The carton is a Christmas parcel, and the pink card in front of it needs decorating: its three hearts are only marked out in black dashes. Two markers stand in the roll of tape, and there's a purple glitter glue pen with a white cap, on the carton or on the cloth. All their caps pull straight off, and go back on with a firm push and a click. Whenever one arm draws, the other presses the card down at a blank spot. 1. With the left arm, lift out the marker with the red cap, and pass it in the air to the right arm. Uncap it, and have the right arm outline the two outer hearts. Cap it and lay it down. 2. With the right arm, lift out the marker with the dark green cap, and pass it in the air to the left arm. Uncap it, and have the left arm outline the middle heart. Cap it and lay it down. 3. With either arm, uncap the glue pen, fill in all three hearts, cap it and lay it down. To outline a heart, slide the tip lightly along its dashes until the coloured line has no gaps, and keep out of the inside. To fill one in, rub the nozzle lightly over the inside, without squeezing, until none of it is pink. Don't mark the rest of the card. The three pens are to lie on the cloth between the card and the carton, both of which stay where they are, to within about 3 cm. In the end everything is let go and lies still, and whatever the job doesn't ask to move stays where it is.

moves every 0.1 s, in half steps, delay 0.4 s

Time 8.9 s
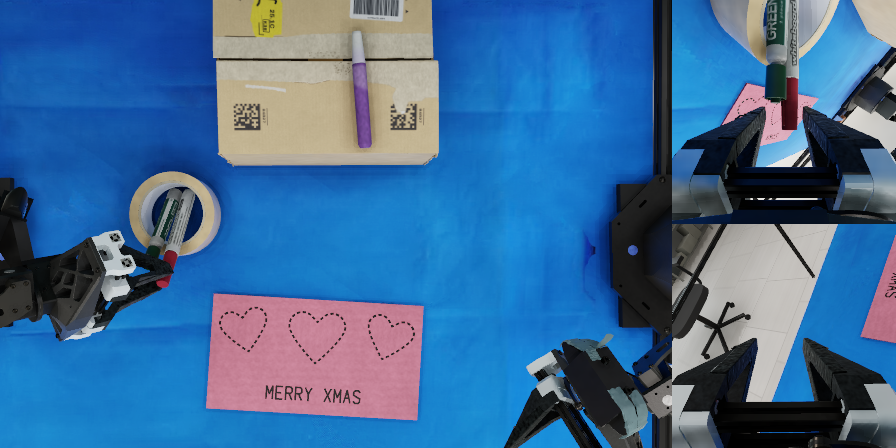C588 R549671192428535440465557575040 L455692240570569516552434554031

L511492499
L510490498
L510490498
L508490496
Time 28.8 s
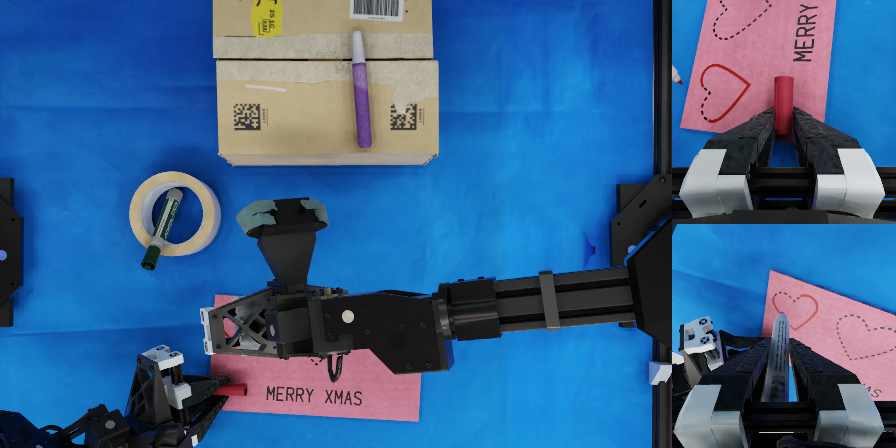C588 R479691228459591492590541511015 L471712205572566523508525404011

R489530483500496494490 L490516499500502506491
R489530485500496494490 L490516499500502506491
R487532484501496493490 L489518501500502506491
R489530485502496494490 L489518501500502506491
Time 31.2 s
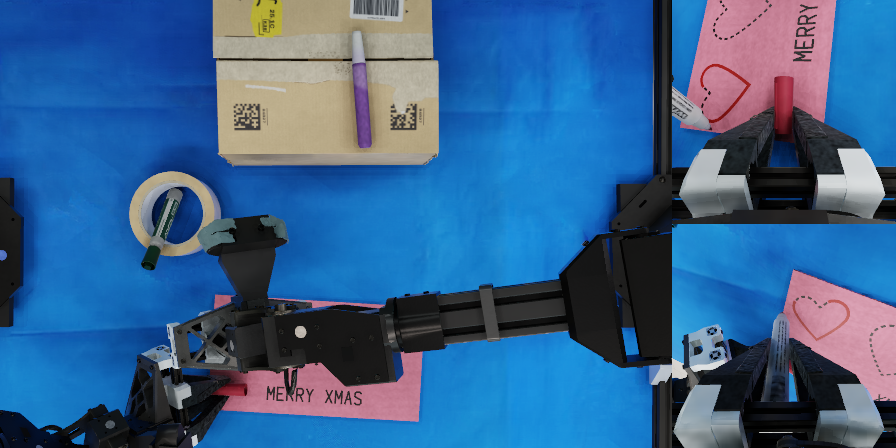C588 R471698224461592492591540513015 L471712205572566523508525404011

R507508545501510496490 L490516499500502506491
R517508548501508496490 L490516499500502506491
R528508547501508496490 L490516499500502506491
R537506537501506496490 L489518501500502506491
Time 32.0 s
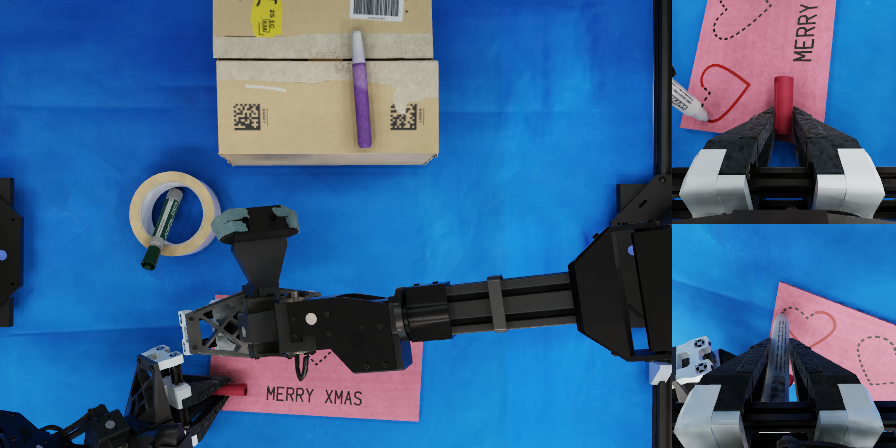C588 R474700227460591493591540511015 L471712205572566523508525404011

R526510503 L489518501500502506491
R521510512 L489518501500502506491
R520510517501504496490 L490516499500502506491
R525510523501504496490 L490516499500502506491
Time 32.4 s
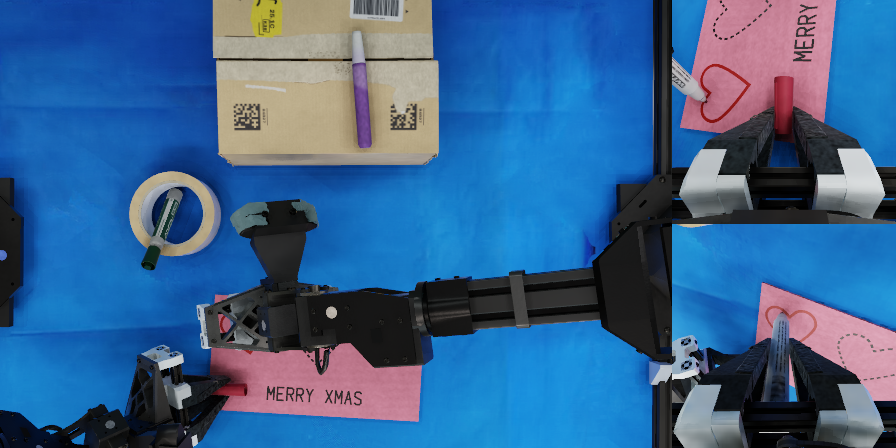C588 R478700228460592493591540511015 L471712205572566523508525404011

R528508526501506496490 L490516499500502506491
R533508523501504496490 L489518501500502506491
R538508517 L489518501500502506491
R539508504498500496490 L490516499500502506491
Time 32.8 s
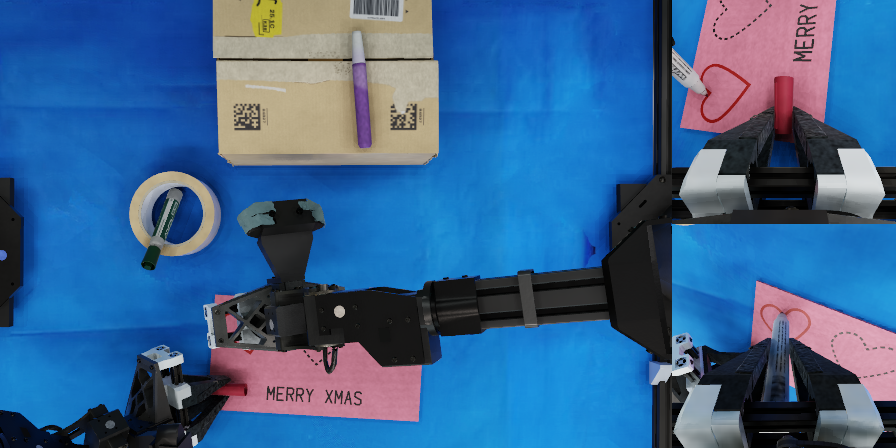C588 R480700229460591493591540511015 L471712205572566523508525404011

R540508492 L490516499500502506491
R535510483500496494490 L490516499500502506491
R532512472501494496490 L489518501500502506491
R518492481 L489518501500502506491
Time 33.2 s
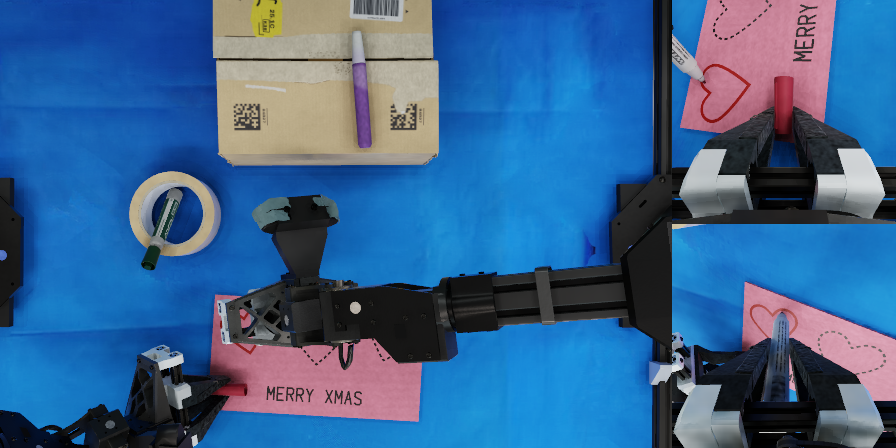C588 R484700230460592493591540511015 L471712205572566523508525404011

R508474491 L490516499500502506491
R532470496 L490516499500502506491
R556468495497498500490 L490516499500502506491
R563476493 L489518501500502506491
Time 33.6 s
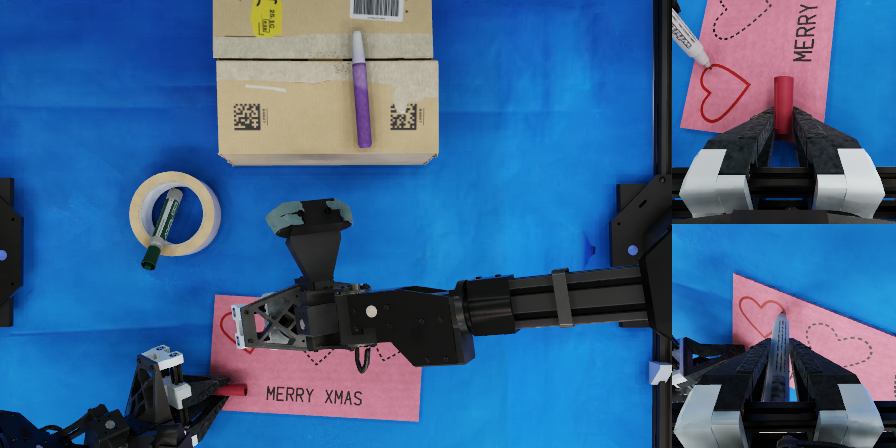C588 R487700228461592492591540513015 L471712205572566523508525404011

R573488491500496500490 L489518501500502506491
R579494490 L490516499500502506491
R566496493500496500490 L490516499500502506491
R559500495 L490516499500502506491
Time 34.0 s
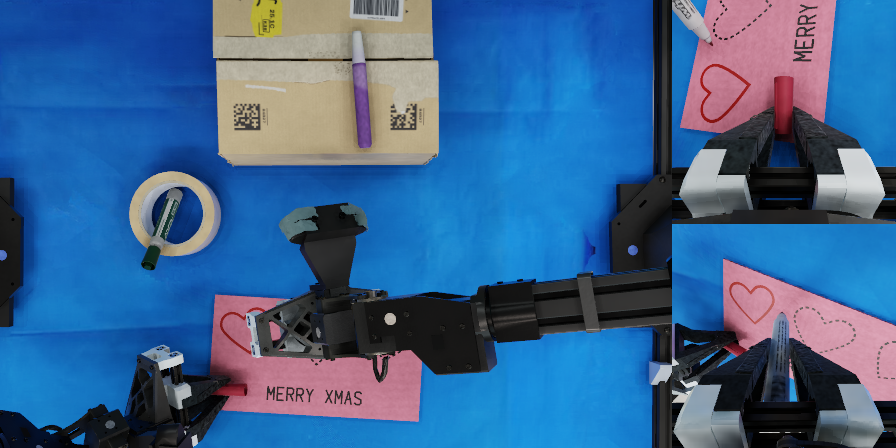C588 R493696227462592492591538514015 L471712205572566523508525404011

R555506497498498499490 L489518501500502506491
R551508496 L489518501500502506491
R542508496500498497490 L490516499500502506491
R535508498 L490516499500502506491
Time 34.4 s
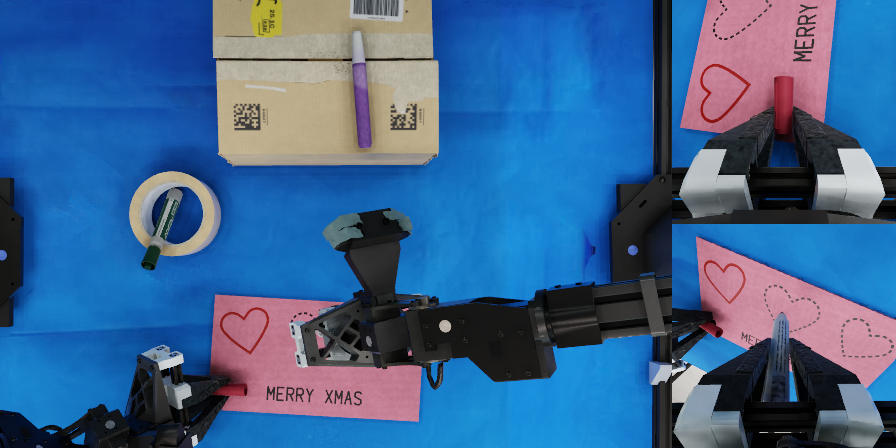C588 R504695225462592491591539517015 L471712205572566523508525404011

R531508497500498497490 L490516499500502506491
R528508500 L489518501500502506491
R527508499 L489518501500502506491
R524510499 L490516499500502506491
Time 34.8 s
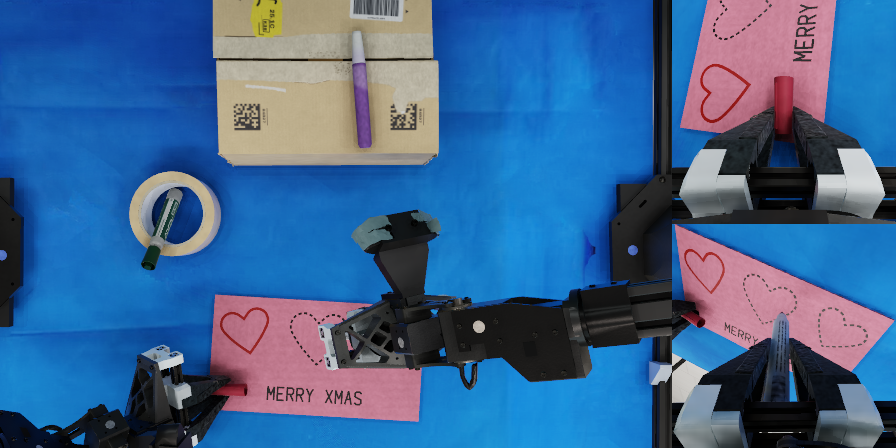C588 R511695224462592490590539518015 L471712205572566523508525404011

R527510499500498500490 L490516499500502506491
R524510502 L490516499500502506491
R517508501 L489518501500502506491
R512508502 L489518501500502506491
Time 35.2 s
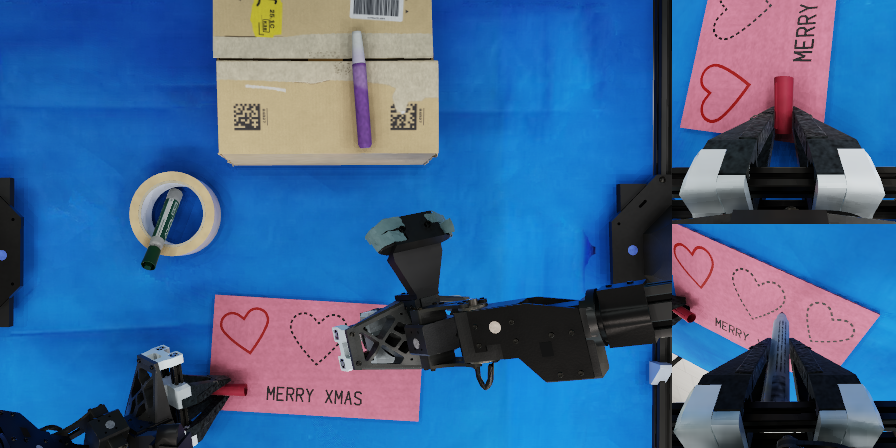C588 R515695224462592489590539519015 L471712205572566523508525404011

R509508502 L490516499500502506491
R509506502 L490516499500502506491
R509506502 L490516499500502506491
R509506502 L489518501500502506491
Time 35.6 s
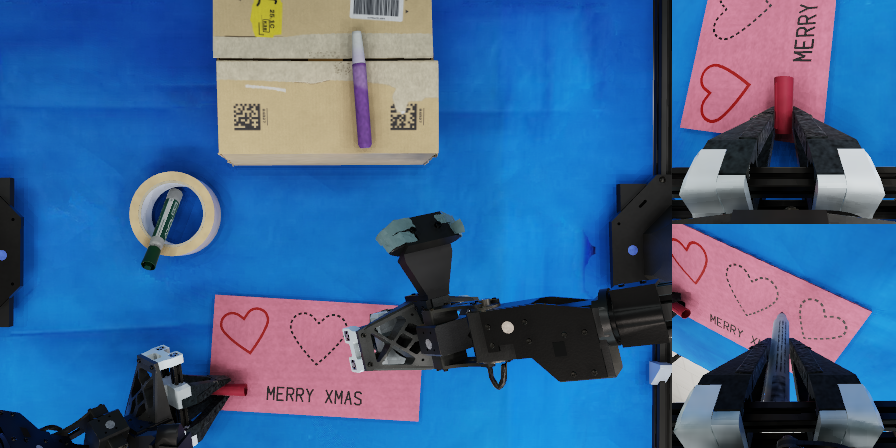C588 R517696224461592489590540520015 L471712205572566523508525404011

R509508502 L489518501500502506491
R504504501 L490516499500502506491
L490516499500502506491
L490516499500502506491
L489518501500502506491
L489518501500502506491
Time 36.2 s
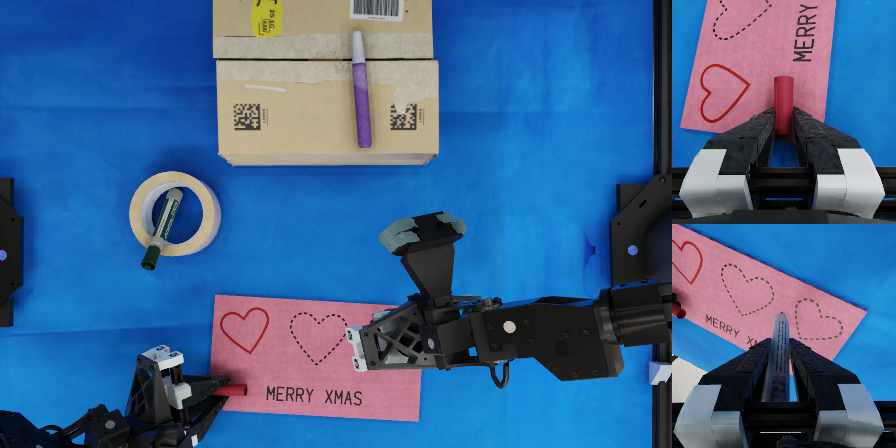C588 R518696224462592489590539520015 L471712205572566523508525404011

L490516499500502506491
R506514502 L490516499500502506491
R512530502 L490516499500502506491
R513532500 L489518501500502506491
R514530499 L489518501500502506491
R518520491500496497490 L490516499500502506491
R520512486500494497490 L490516499500502506491
R522512474501492496490 L490516499500502506491
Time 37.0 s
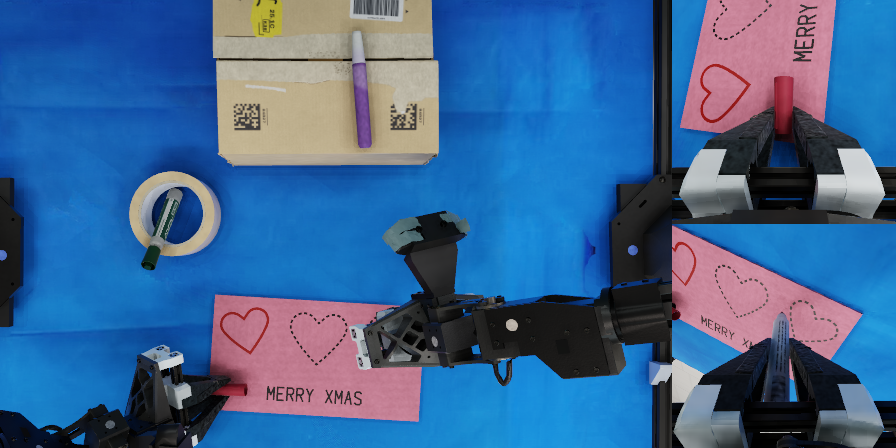C588 R519699224462592489590540520015 L471712205572566523508525404011

R521512466501488496490 L489518501500502506491
R521512460501488496490 L489518501500502506491
R522512461501488496490 L490516499500502506491
R521512466501488496490 L490516499500502506491
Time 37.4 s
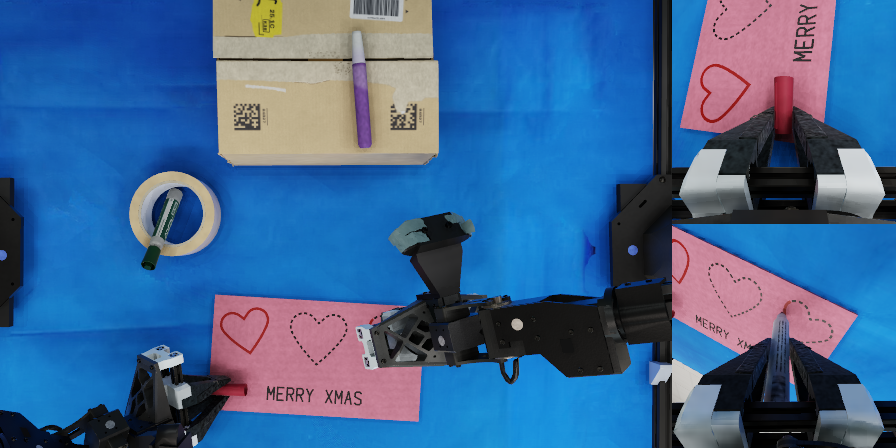C588 R520700223461591488589541521015 L471712205572566523508525404011

R520512470501490496490 L490516499500502506491
R523510482500494494490 L489518501500502506491
R525510492 L489518501500502506491
R530512507 L490516499500502506491
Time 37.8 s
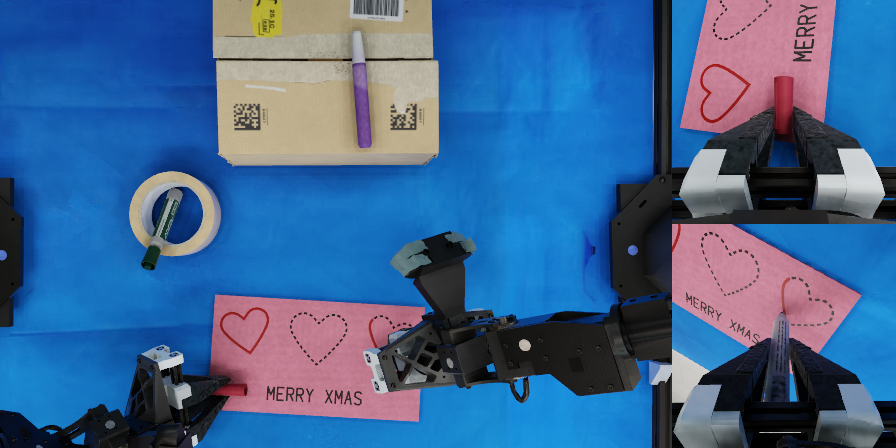C588 R523700217462591486587541526015 L471712205572566523508525404011

R531510516503500497490 L490516499500502506491
R533510520503502497490 L490516499500502506491
R535512524 L489518501500502506491
R533512526501506496490 L489518501500502506491
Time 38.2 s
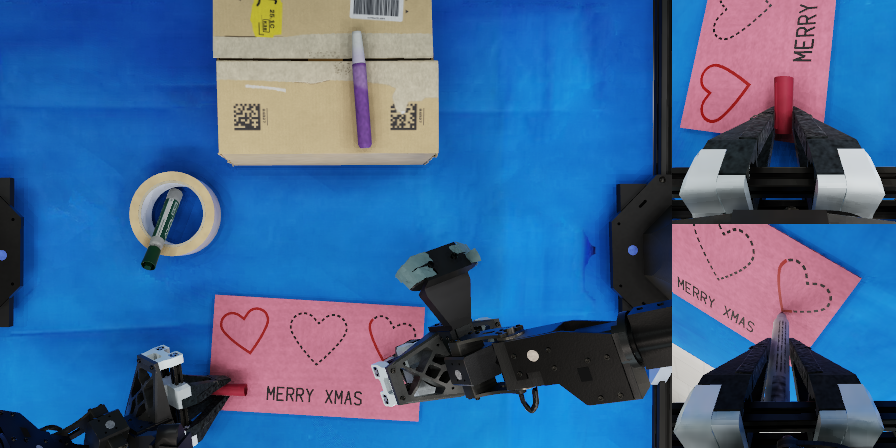C588 R525700215463591484587540529015 L471712205572566523508525404011

R532512527501506496490 L490516499500502506491
R531512531501508496490 L490516499500502506491
R530512533501508496490 L490516499500502506491
R524512533501508496490 L489518501500502506491
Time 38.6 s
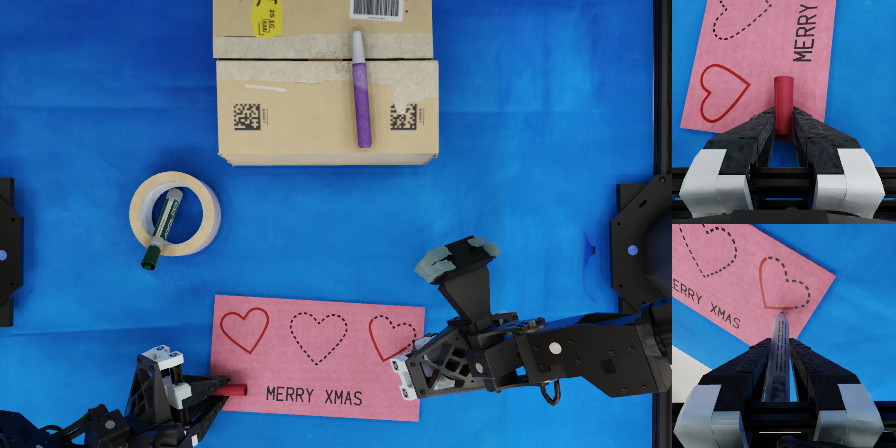C588 R530700217462591485587540529015 L471712205572566523508525404011

R519512534501508496490 L489518501500502506491
R507512535501510496490 L490516499500502506491
R500514534501510496490 L490516499500502506491
R496494523503506497490 L490516499500502506491
